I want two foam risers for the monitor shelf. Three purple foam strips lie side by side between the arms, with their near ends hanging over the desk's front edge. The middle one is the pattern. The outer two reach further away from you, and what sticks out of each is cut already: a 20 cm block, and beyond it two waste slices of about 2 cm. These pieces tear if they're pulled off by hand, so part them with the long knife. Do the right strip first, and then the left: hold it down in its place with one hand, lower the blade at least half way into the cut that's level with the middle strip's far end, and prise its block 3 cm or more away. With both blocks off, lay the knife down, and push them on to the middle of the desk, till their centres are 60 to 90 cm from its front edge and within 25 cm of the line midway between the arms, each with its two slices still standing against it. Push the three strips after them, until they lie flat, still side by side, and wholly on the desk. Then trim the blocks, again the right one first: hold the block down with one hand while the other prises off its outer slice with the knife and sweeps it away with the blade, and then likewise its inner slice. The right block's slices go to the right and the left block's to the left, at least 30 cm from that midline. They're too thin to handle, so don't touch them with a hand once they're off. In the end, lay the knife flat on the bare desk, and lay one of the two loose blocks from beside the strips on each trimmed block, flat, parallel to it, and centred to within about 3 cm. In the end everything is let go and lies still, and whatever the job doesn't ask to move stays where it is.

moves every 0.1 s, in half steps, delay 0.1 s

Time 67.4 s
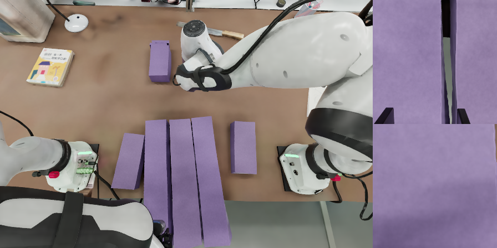C574 R512672365504598517598499481058e571543276 L479647191515599504599485504062e405510255

R488476471 L484544345500496503500e588554434
R489448466 L496548377e568548425
R489418463 L505548405
R497382467 L507532447
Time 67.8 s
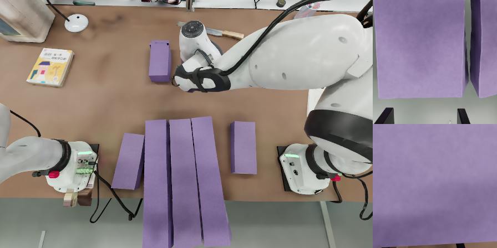C574 R509670363504598517598499482058e572541275 L475653167513599503599486504062e416517247

R504354469 L508514474503494500500
R514380476 L507500492502494499500e489500476
R522416480 L506494501502492499500e484494482
R529456485 L500492500502494499500
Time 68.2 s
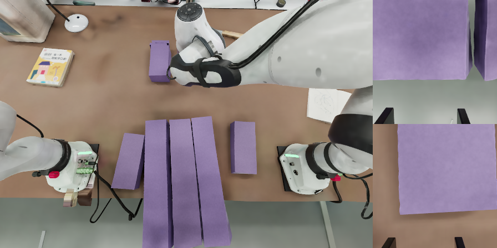C574 R506654361502599516598501482058e575536272 L477656164513599504599487505062e419520242

R534482489 L495488496
R533488490504502495500 L493486498
R525486490 L495488504
R514482492 L498490507
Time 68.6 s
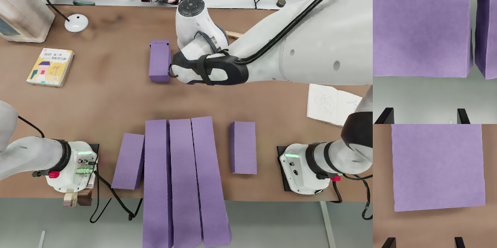C574 R509654360505599516598499480058e577533271 L476655162513599503599487506062e418519241

R504484495 L497494510
R500490500 L496500511
R498496504 L493504511
R498502507 L493504508
